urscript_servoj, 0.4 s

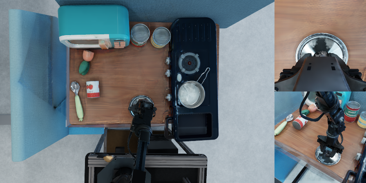R joints -11 18 36 3 34 -16, 264 -49 17, 0 0 -100, 5 -100 0, 31. Camera 348 19 743, -3 -7 -100, 6 -100 6
servoj([-0.1951, 0.3112, 0.6327, 0.0447, 0.5954, -0.2727])
rq_move(104)

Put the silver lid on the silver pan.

servoj([-0.1951, 0.3113, 0.6327, 0.0450, 0.5897, -0.2727])
rq_move(120)
